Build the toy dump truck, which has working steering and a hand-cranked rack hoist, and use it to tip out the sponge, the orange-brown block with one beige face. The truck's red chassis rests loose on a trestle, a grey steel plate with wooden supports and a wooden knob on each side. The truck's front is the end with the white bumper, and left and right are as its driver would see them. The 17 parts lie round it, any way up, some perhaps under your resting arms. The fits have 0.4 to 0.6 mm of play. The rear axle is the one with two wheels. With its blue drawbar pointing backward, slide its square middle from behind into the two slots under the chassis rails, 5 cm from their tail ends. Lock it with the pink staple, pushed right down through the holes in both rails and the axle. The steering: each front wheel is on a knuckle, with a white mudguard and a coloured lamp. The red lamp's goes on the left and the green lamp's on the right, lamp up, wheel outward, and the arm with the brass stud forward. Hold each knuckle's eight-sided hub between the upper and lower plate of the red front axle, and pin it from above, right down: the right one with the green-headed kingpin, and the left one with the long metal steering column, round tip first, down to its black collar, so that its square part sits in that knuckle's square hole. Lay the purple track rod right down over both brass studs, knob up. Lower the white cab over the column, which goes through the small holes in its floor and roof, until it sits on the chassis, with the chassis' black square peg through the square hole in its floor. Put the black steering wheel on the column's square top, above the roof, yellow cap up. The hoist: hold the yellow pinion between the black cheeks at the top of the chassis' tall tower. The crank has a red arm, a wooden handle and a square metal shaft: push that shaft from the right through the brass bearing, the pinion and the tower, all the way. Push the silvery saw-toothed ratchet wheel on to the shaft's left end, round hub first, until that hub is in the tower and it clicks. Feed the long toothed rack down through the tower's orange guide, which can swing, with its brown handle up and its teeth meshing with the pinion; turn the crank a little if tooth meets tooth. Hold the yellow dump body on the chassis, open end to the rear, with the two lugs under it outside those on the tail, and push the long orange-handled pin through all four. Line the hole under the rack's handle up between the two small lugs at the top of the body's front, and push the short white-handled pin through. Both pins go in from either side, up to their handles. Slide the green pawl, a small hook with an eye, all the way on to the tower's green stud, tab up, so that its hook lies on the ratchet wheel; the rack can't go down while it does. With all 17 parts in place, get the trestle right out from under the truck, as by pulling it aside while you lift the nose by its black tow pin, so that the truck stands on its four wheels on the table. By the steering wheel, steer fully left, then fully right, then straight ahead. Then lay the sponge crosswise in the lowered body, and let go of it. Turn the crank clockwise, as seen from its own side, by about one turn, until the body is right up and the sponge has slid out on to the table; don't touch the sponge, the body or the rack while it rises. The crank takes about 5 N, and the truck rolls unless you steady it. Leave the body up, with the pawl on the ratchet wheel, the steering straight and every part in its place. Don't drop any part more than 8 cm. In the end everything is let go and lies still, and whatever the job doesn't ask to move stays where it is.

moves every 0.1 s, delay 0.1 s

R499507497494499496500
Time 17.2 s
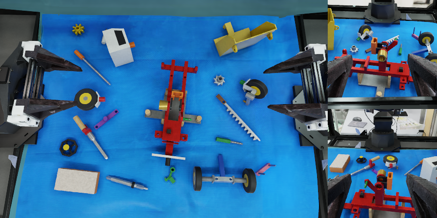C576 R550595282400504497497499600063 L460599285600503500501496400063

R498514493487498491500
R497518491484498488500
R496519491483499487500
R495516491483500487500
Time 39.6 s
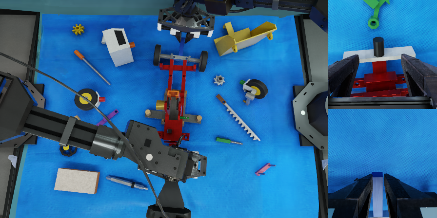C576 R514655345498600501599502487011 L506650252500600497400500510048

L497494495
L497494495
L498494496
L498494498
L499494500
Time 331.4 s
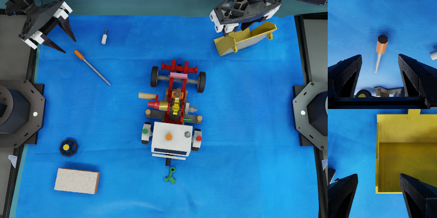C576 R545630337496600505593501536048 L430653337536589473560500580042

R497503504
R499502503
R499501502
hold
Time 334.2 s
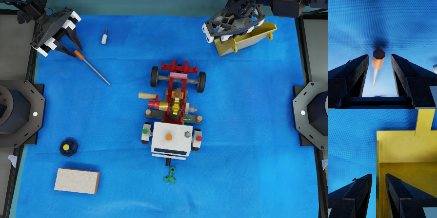C576 R543646340497600506593501536015 L434660336536590475560498580026

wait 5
R500500499 L500501499
R500501499 L501501499
hold
hold
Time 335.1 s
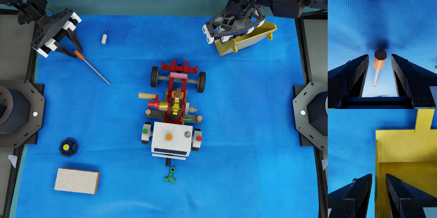C576 R544646339497600506593500536015 L434661335536590474561498580026

R500500500499500501484 L500501499500500500474
R500500500499500501484 L500501499500500500474
L500500500500500500487
L500500500500500500488
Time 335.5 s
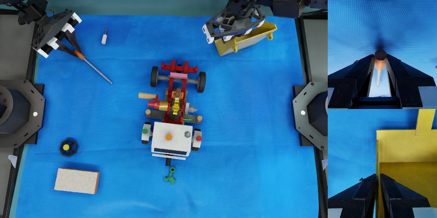C576 R543646339497600506593501536003 L434661335536590474561498580012

L500500500500500500488
hold
hold
hold
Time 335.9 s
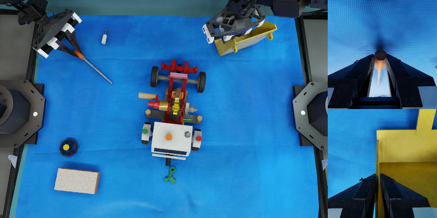C576 R543646339496600505593501536003 L434661335536590474561498580012

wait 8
R500484499500499500498 L501485499498499500490
R500466499501498501498 L503469498497497501490
R496457497499492504498 L508470498493492501490
R491456496498485507498 L512479498490489502490
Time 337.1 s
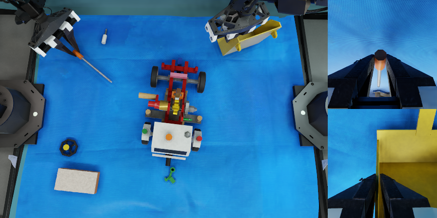C576 R545642338497600504592501538003 L434656333536589471558503581012

R489462495496482507498 L514487497486487503490
R489468494495481507498 L515490496485486504490
R489473493495481507498 L515492495484486504490
R489475493495481508498 L515492495484487505490
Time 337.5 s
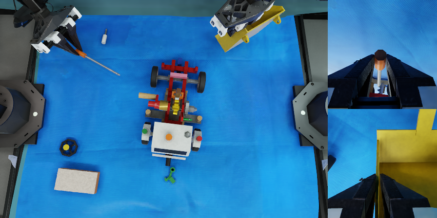C576 R543631335491599496581510558003 L439652331538584462544520588012

R489477494494481508498 L515491495484487505490
R489478494494481508498 L515491495484488506490
R489480494494481508498 L515492494483488506490
R489483493494481508498 L515492494483488507490
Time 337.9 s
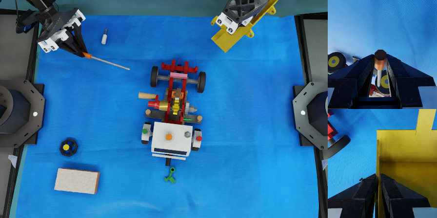C576 R541625332485598484563521575003 L443651329539578451527541587012

R489486493494481508498 L515491494483489508490
R490489493494481508498 L515491495483489508490
R489490493493481508498 L517491494484491507490
R489491493493481509498 L518492495485491507490
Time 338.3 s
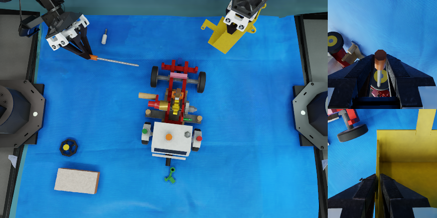C576 R539620329482595473540532586003 L448649326539570440510561578012

R490492493493481509498 L516494497491495505490
R490492494493482510498 L514496499496498502490
R490492493492482510498 L510496502
R490492493492482511498 L506497502
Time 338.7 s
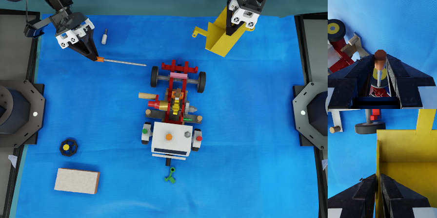C576 R538618326480590461515542589003 L452648325538566435503569572012

R489491493492482511498 L503497503
R489491493493483512498 L503497503
R489491492493483513498 L502497503
R490491493492483513498 L502497502
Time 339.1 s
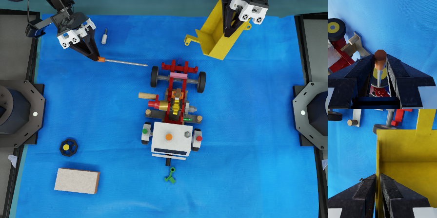C576 R537616324479583449489550586003 L453648325539566435503569572012

R490491493492483514498 L502497502
R491492493492484514498 L501498501
R491491493493484515498
R491491493493484515498
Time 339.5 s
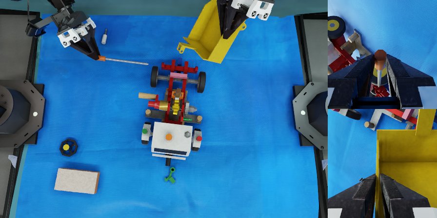C576 R536614321478575437464553576003 L454648325539565435503570572012

R491491493492485516498
R490491493492485516498
R490492493492485516498
R491493493492485516498
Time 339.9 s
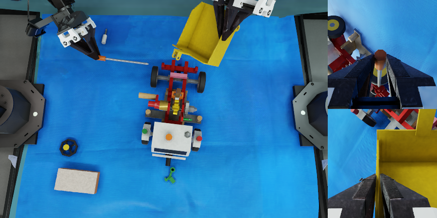C576 R535612319479565427441550563003 L454648325539565435503570572012

R491494493491486517498
R491494493491487517498
R491494492490487518498
R492495492490487518498
